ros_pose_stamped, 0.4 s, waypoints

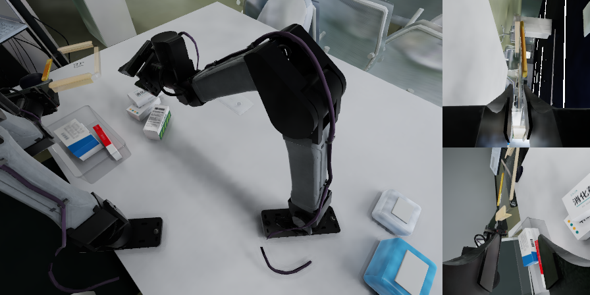R 396 213 189, 64 73 -21, 14 -39 -91, 55. L 410 470 150, 95 28 -11, 9 8 99, 14. Camera -83 -2 552, 52 -6 -85, -7 -100 3
right_pose: {position: {x: 0.3959, y: 0.2127, z: 0.1892}, orientation: {x: -0.767, y: 0.136, z: -0.325, w: 0.537}}
right_gripper: {position: 0.0550}
left_pose: {position: {x: 0.4102, y: 0.4697, z: 0.1502}, orientation: {x: 0.432, y: 0.608, z: 0.523, w: 0.412}}
left_gripper: {position: 0.0138}

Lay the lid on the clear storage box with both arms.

right_pose: {position: {x: 0.4105, y: 0.2424, z: 0.2047}, orientation: {x: -0.714, y: 0.149, z: -0.351, w: 0.588}}
right_gripper: {position: 0.0554}
left_pose: {position: {x: 0.4145, y: 0.4464, z: 0.1734}, orientation: {x: 0.421, y: 0.580, z: 0.561, w: 0.414}}
left_gripper: {position: 0.0000}
